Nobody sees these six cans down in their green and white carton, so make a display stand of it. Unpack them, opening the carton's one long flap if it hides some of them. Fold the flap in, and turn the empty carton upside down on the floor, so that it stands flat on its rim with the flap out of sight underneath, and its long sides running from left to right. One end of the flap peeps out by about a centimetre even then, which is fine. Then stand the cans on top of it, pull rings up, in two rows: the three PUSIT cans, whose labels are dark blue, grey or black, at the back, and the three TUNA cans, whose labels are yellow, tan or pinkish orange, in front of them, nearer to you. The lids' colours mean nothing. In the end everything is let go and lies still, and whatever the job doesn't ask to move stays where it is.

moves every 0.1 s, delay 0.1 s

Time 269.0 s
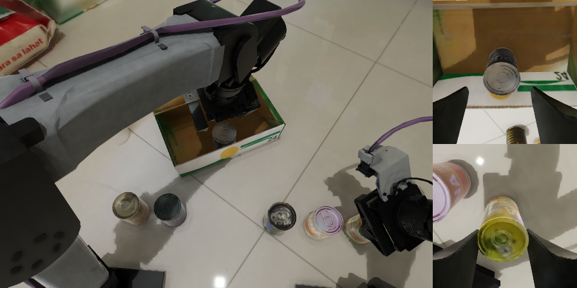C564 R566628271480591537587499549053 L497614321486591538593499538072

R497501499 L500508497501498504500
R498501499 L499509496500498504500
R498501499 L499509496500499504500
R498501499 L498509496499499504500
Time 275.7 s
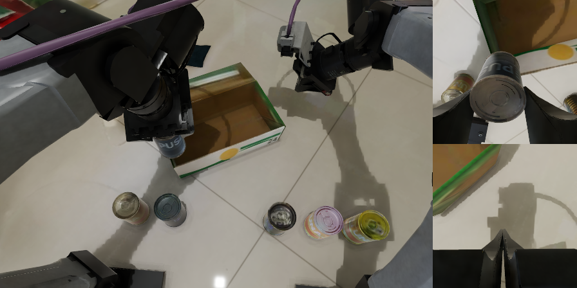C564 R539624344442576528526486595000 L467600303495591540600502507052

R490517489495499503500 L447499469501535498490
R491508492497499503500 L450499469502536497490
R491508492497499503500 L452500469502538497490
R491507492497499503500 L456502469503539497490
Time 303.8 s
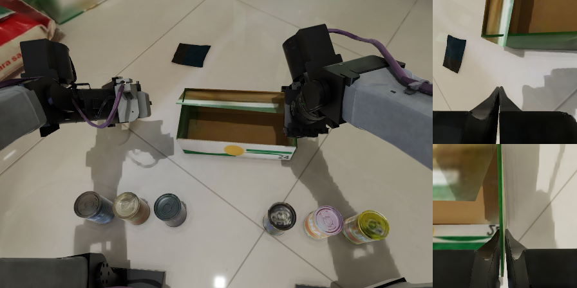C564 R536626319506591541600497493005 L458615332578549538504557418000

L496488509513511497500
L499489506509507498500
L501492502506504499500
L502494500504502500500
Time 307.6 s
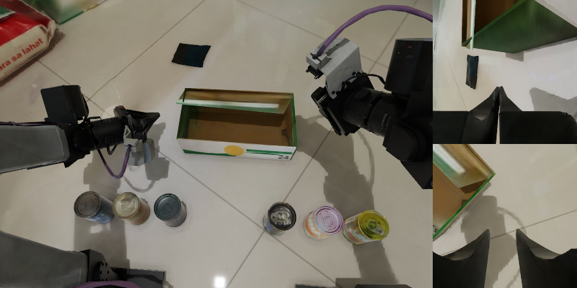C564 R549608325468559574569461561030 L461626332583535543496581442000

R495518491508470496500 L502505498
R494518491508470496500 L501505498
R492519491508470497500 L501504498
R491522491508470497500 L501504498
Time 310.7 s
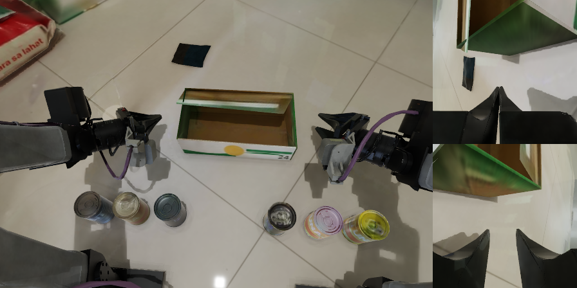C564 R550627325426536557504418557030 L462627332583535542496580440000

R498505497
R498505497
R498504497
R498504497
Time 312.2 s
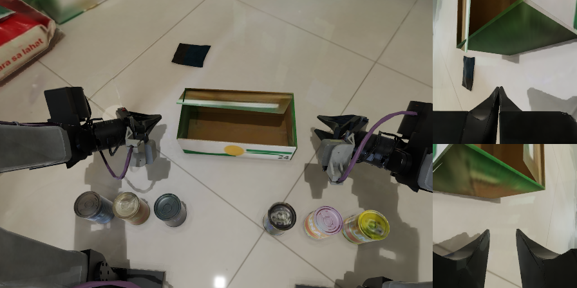C564 R550628324426536556505419559030 L462627332583535543496580440000

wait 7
R500500499500500500470
R500500499500500500470
R500500500500500500488
hold
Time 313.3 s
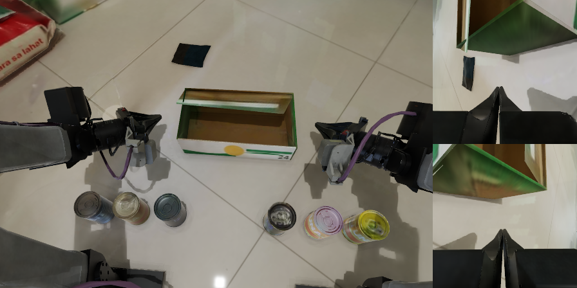C564 R549628324425536556505419559000 L462627332583535543496580440000

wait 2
R495507499 L505507500
R490514498 L510514500
R485521496 L515520497
R484523496496502500500 L517522496495499500500
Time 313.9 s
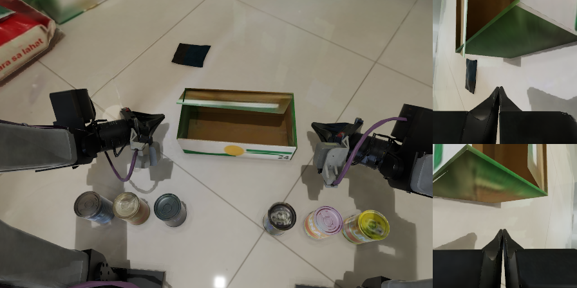C564 R546631324424534556504417556000 L465630332584534543495583444000

R483518499496504500500 L518517496495498500500
R483515500495504499500 L519513496495498500500
R487512501494505500500 L516509497495497499500
R492509502495505499500 L512507498495497499500
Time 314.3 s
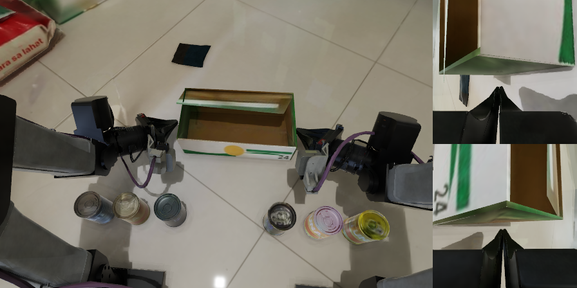C564 R538634323423534554504417556000 L473634331584534541494583444000

R495511500495506499500 L509509496494497500500
R494513497494505499500 L508512494493497500500
R496509499496503499500 L506506497496498500500
R497502502498501500500 L506500499498500499500
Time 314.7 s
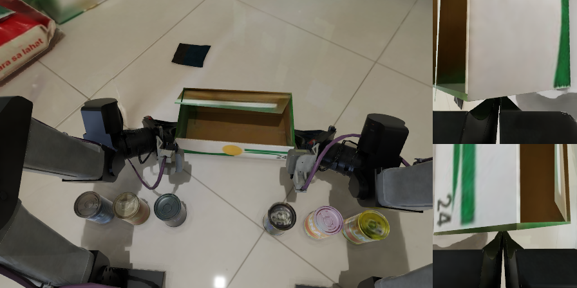C564 R537636324426536557505419558000 L474636331582537544496581441000

R497499502 L506497499
R497499501 L506497499
R497498502 L506497499
R497499502 L506497499
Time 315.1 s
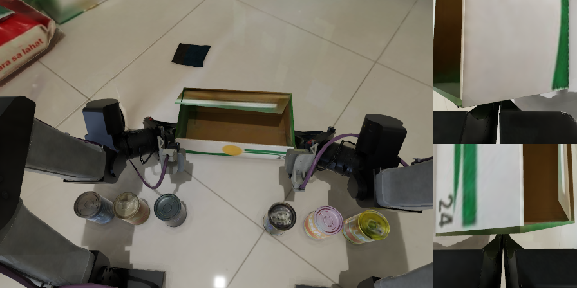C564 R537636324427536557506419559000 L474636331582537544496580440000

R497498502 L506497499
R497498502 L506497499
R497498502 L505497499
R497498502 L505497499
R497498502 L505497499
R497498502 L505497499
R497498502 L505497499
R497498502 L505497499
R497498501 L505497499
R497498501 L505497499
R496498501 L504497499
R496497501 L504497499
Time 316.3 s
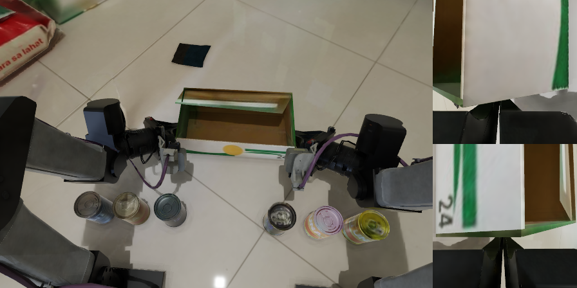C564 R537637324427537558506419559000 L474636331582537544496580440000

R489495501 L510494499
R482492502 L517492498
R482478501499498502500 L516477497498502498500
R482463497497496505500 L514463494496504495500
R481446496496494509500 L514446494495505492500
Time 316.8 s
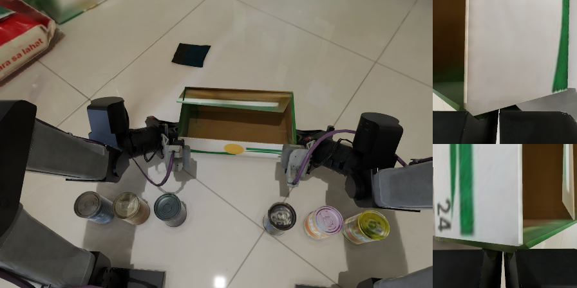C564 R538636323432543559508424564000 L475635330579542544497575434000

R480433501498492512500 L513435497495505490500
R481433503496492515500 L513438496492505487500
R481439501493492518500 L513446493488505485500
R480449497490493521500 L513457488483505483500
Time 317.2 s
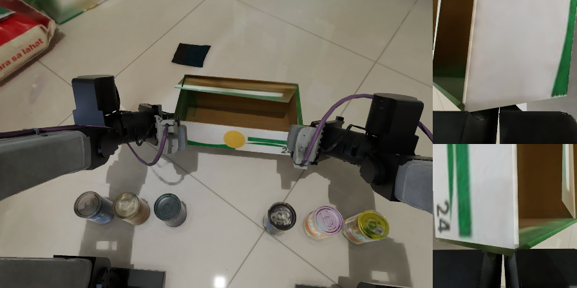C564 R538625323431547555516436575000 L475622330580544541502565424000

R479452495489493523500 L512461487482504482500
R479454494488493523500 L512463487482503482500
R479455493487493523500 L512465487481503482500
R478458494487494523500 L512469487480502483500
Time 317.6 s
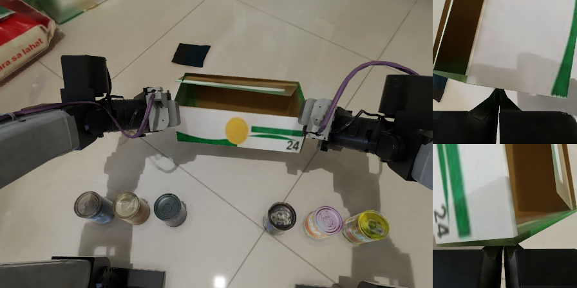C564 R538620320428549549528457586000 L475617328583545533512544411000

R478462494487494523500 L512472487480501483500
R478468492485495523500 L512477487478501484500
R478471491484496523500 L512481485476501484500
R477471492483496523500 L512483487477500484500
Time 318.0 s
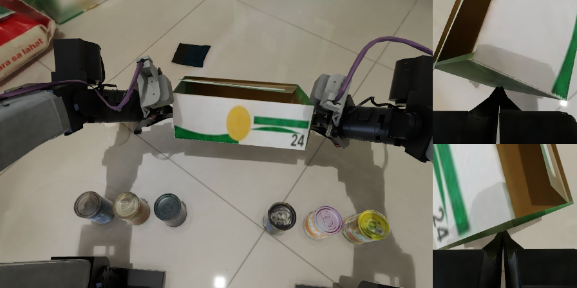C564 R538618318425550543538480590000 L475614325584546527520520404000

R478470493483497523500 L511483487477499485500
R478470494483498523500 L512483486476498485500
R478470493483498523500 L512483487475498485500
R478470494483499523500 L512483487475497485500
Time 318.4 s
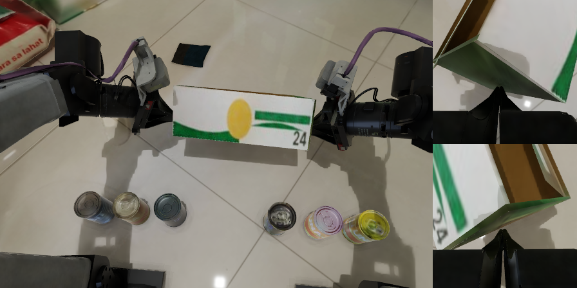C564 R538618315423553535545507589000 L475614322585548521527495404000

R478470496483500523500 L512483488475497485500
R478470496482501522500 L512482489475496485500
R478470497482502522500 L513482490475496485500
R479471498482503521500 L513482491475495486500
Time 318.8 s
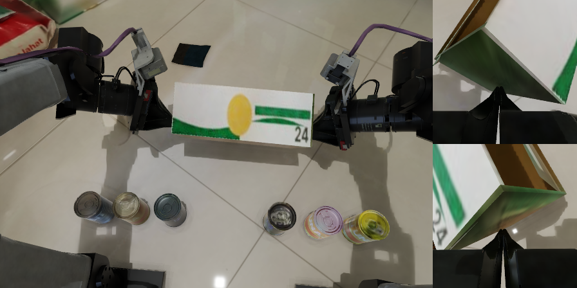C564 R538617313421554528550531581000 L474614320585550515534469411000

R479472499481504521500 L513481491474494486500
R479473499480505521500 L513482492474493487500
R478474499480505520500 L513483493474493487500
R478474499480506520500 L513484493473492488500
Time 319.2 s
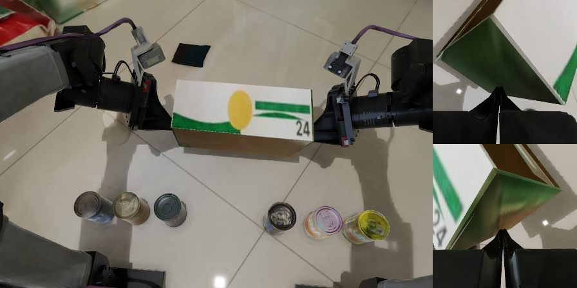C564 R538617311420556523555552565000 L474614318585552510541447426000

R479474500479506519500 L513485493473492489500
R479475500479507519500 L513485493473491489500
R479476502479508518500 L513485493473491490500
R479476502478509518500 L513485494472490490500
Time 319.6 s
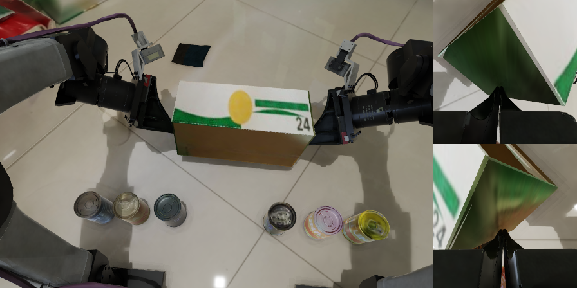C564 R537617310420558517558568544000 L474615317584554504547430446000

R479476502478509517500 L513486495472490491500
R479476503478510517500 L513487496472489491500
R479476505478510517500 L513488496472489492500
R479476507478511516500 L513488497472489493500
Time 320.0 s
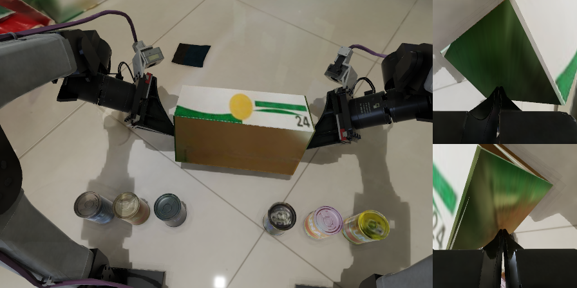C564 R538619308421561510561577519000 L474616315583555499553420471000

R478477508478512515500 L513489499472488495500
R478478509478513513500 L513491500473488497500
R478479510477513511500 L513492500472488499500
R478482510477513509500 L514494501473488501500
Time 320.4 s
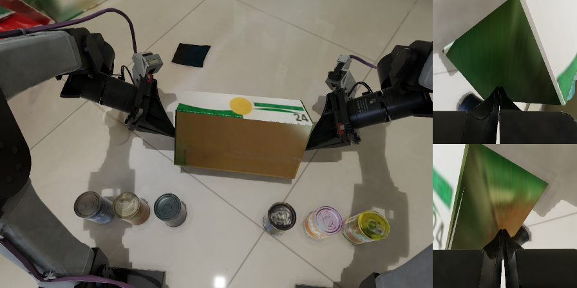C564 R538620309423563505563577493000 L473617315581558494558419497000

R478485510477512507500 L514497502473488503500
R478488511481510506500 L514499503477490504500
R478491512484508505500 L514501503480491503500
R479494513489506505500 L516501504486494501500
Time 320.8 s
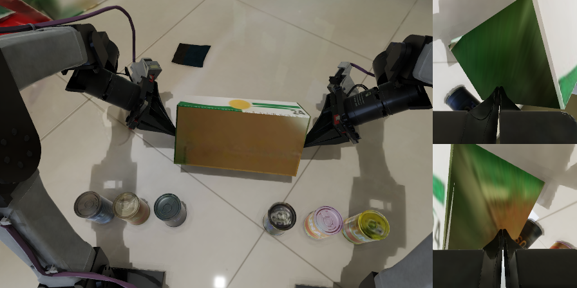C564 R538620311426567501564571471000 L472620318575565491566427518000

R480498514493503504500 L517501506490496499500
R482502516496501505500 L519502509493498497500
R482504516498499505500 L518506510495499496500
R481506517500497506500 L518509510496501495500
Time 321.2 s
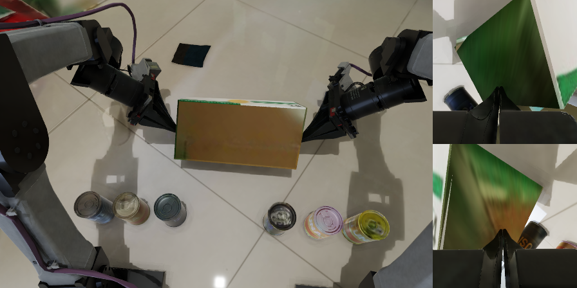C564 R538622315428569500565567464000 L473621322573568491568431525000

R481506518502496507500 L517511509497503495500
R481506518505494507500 L516513509500505495500
R482506518507492508500 L516514508502507495500
R482506518510489507500 L514514508505511495500
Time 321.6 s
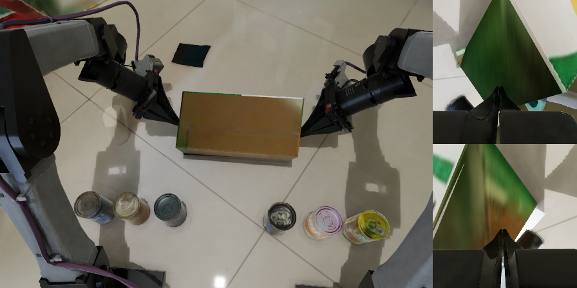C564 R539626320428570500566567466000 L473625327574567491567429523000

R484507519513487507500 L513515509508513494500
R486504516514487507500 L510512508510514494500
R487500514514487508500 L507508505510513494500
R491497511513489508500 L502506503509511495500
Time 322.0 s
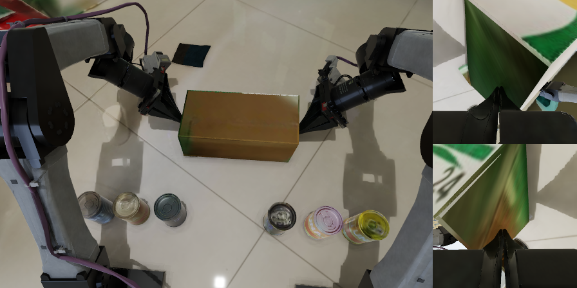C564 R539630324428569498568570479000 L474628331574566489567427510000

R495495509511491507500 L498504502507509496500
R500494507510492506500 L492503501506507497500
R506494507509494506500 L486502501506506498500
R514494506511495505500 L478503502507505498500
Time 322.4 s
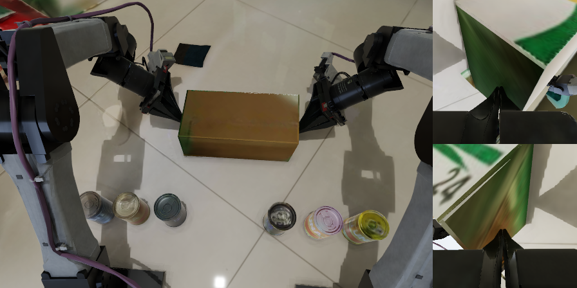C564 R539631324426567496567573488000 L474629330576564486565424501000

R522495506512496503500 L470503505509504499500
R530491505516495502500 L463499505513504500500
R537489504519494500500 L455496506516505501500
R537479503521492498500 L455486505519506502500
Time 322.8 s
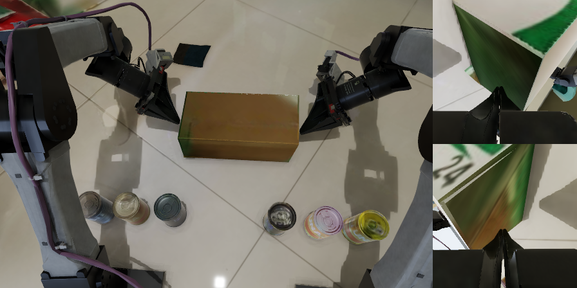C564 R544629322423564497564576496000 L470628330578562486561421494000

R535469503524491496500 L457475505522508504500
R522475506522492495500 L470481504520507504500
R513482508518494495500 L480487505517505505500
R506490507513497496500 L486495504512503506500
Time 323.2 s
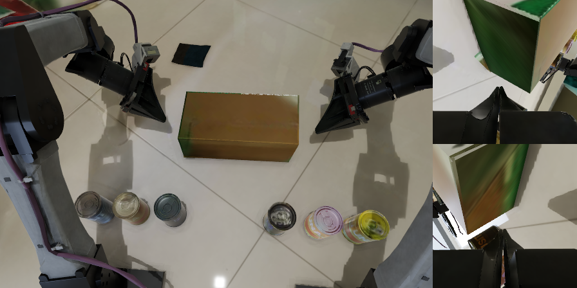C564 R549625321423564500564576509000 L465624330578561489559421482000

R504495505509498496500 L489500501508501506500
R502496503507499497500 L489501498506501505500
R499496500505499497500 L492501496504500505500
R498496500505499497500 L493500497504500505500
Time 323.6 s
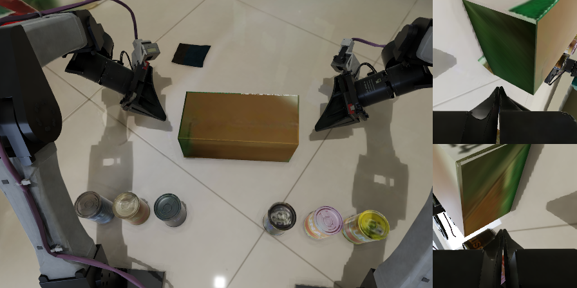C564 R548627323424565502565575512000 L465626331578562491559422478000

R500494500504500498500 L491498497504500505500
R502492500504500498500 L489495498503499505500
R504491500505500498500 L487494499504499505500
R505491501505500498500 L487494499504499505500
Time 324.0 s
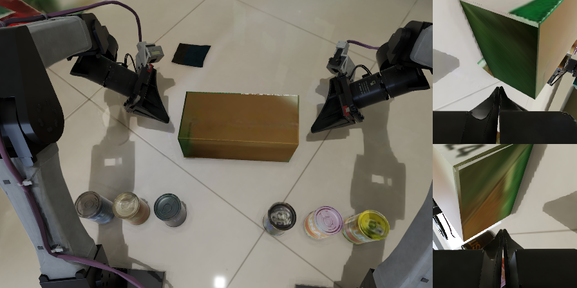C564 R547628323424565502565575512000 L466626330578562491559422478000

R505490501505500498500 L487495499504499505500
R505490501505500498500 L487495499504499505500
R505490501505500498500 L487495499504499505500
R505490501505500498500 L487495499504499505500
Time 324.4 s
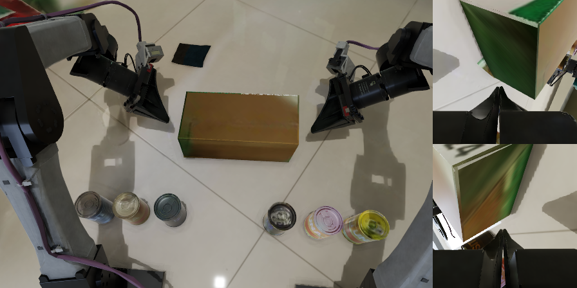C564 R547628322424565502565575512000 L466627330578562491559423478000

R505490501505500498500 L487495499504499505500
R505490501505500498500 L487495499504499505500
R505492501505500498500 L487494499504500505500
R504496501503500498500 L487494499503500505500
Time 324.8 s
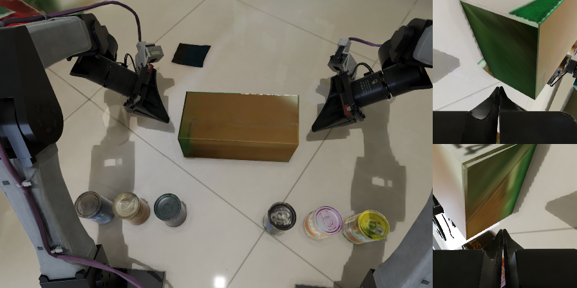C564 R547625323425566504565574515000 L466627330578562491559423478000

R503501500 L487495500504500505500
R503503499 L486495501505500505500
R504503499 L486495501504500505500
R504503499 L486495501504499505500
R504503499 L486495501505499505500
R503503499 L486495501504500505500
R503503499 L486494500504500505500
R503502499 L486495501505499505500
R503502500 L486495501504499505500
R503502500 L486495500504500505500
R508483487500499499540 L479476488504499505540
R513465474500499499540 L471458477504500505540
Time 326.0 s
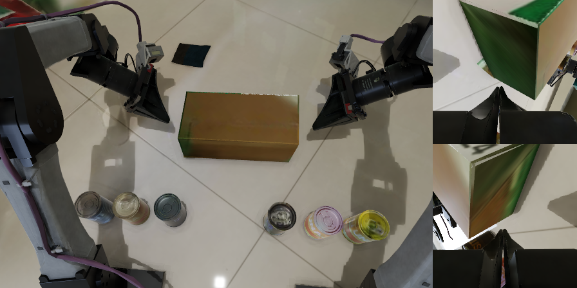C564 R547624322425566504565574515013 L467626329578562490559422479013

R518460465503501496540 L465453468507499507540
R521465464507502493537 L458460467512498510537
R517481467506504487531 L459478468512496517531
R514493471504505482513 L463491471512494523514
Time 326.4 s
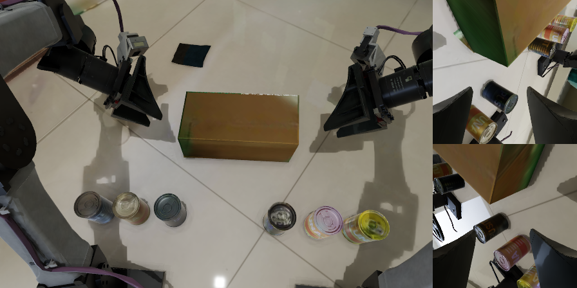C564 R551610310428569509570570517076 L461611319576565495562425477076

R514501472503507478500 L464500470511492526500
R515503468501510477500 L461502466509489528500
R516504465501511477500 L459503464508487529500
R517505464501512477500 L457504464508486529500
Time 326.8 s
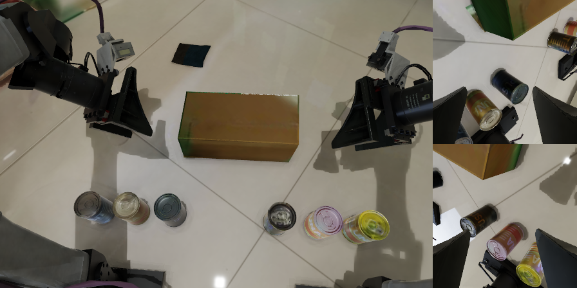C564 R554609301447582522585550518076 L456609309561578510577443471076

R518505465501513477500 L456504464507486529500
R518506465501513476500 L455505464507485529500
R518506466501513476500 L454506465508485530500
R518506466501512476500 L454506465508484530500
